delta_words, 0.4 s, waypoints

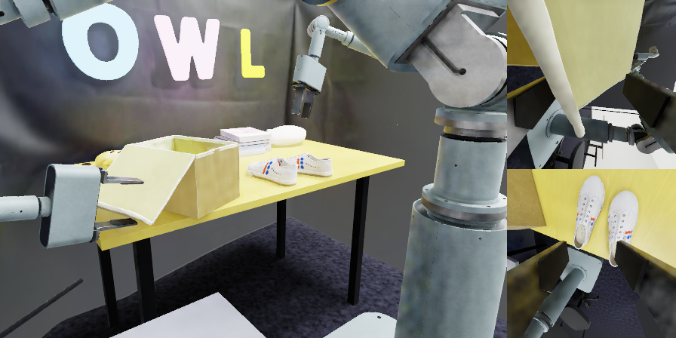R 165 133 1209, -22 96 -19, 57 28 77, 63. L -273 276 726, 64 23 73, 20 -97 13, 87. Camera 364, 0 27 96, 100 1 0

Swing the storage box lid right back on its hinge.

R right 90 down 46 away 30 tipaway 8 ccw 4 tipright 10 close 5 L left 8 down 3 near 10 tipaway 2 ccw 1 open 1
